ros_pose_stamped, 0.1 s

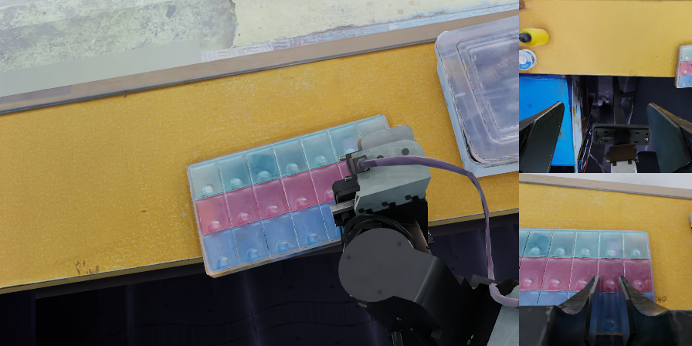R 259 -71 47, 95 11 -29, 12 -99 1, 20. L 280 303 316, 49 3 -87, 1 -100 -3, 87. Camera 3 -7 712, 39 5 -92, -13 -99 -10
right_pose: {position: {x: 0.2586, y: -0.0708, z: 0.0467}, orientation: {x: -0.803, y: -0.052, z: -0.593, w: 0.033}}
right_gripper: {position: 0.0204}
left_pose: {position: {x: 0.2796, y: 0.3033, z: 0.3160}, orientation: {x: -0.968, y: -0.002, z: -0.252, w: 0.015}}
left_gripper: {position: 0.0870}

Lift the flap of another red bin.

right_pose: {position: {x: 0.2576, y: -0.0739, z: 0.0464}, orientation: {x: -0.800, y: -0.051, z: -0.597, w: 0.028}}
right_gripper: {position: 0.0214}
left_pose: {position: {x: 0.2796, y: 0.3032, z: 0.3161}, orientation: {x: -0.968, y: -0.001, z: -0.252, w: 0.015}}
